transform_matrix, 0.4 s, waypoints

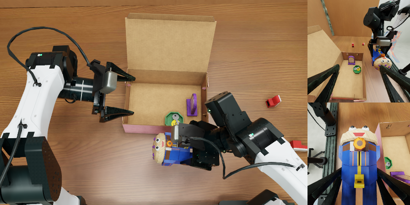R 167 -48 155, -1 60 -80, 99 -9 -8, 66. L 290 92 243, -6 -96 -26, -100 5 4, 87. Camera 23 42 902, 35 -1 -94, -3 -100 0
right matrix: 0.118 0.993 -0.010 0.167 0.792 -0.088 0.604 -0.048 0.599 -0.079 -0.797 0.155; gripper: 0.066
left matrix: 0.023 -0.998 -0.057 0.290 -0.266 0.049 -0.963 0.092 0.964 0.038 -0.264 0.243; gripper: 0.087

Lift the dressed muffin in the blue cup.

right matrix: 0.097 0.995 0.036 0.216 0.607 -0.087 0.790 -0.049 0.789 -0.055 -0.612 0.199; gripper: 0.025
left matrix: 0.022 -0.998 -0.057 0.290 -0.266 0.049 -0.963 0.092 0.964 0.037 -0.264 0.243; gripper: 0.088
